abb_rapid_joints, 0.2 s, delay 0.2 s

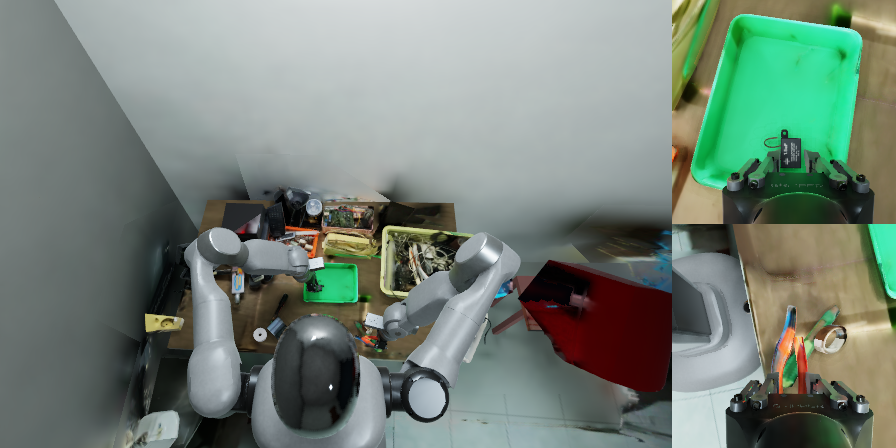R joints -141 -59 45 127 83 -21 17, 224 -193 81, 2 11 -99, 97 -25 -1, 31. L joints -21 -73 112 -81 -80 23 13, 452 34 23, 4 -25 -97, -99 -16 0, 29. Camera -91 -21 1475, 51 -1 -86, 0 -100 2
T_ROB_R: MoveAbsJ [-140.9,-59.2,45.4,127.0,83.4,-20.7,17.4], vmax, fine, tool0;
T_ROB_R: g_MoveTo 30.6;
T_ROB_L: MoveAbsJ [-21.0,-73.0,111.5,-80.8,-80.4,23.4,13.0], vmax, fine, tool0;
T_ROB_L: g_MoveTo 28.6;

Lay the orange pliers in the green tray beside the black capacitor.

T_ROB_R: MoveAbsJ [-139.5,-63.6,50.5,122.1,84.4,-21.9,11.2], vmax, fine, tool0;
T_ROB_R: g_MoveTo 17.3;
T_ROB_L: MoveAbsJ [-25.9,-71.1,110.9,-85.2,-81.5,25.6,13.6], vmax, fine, tool0;
T_ROB_L: g_MoveTo 28.4;
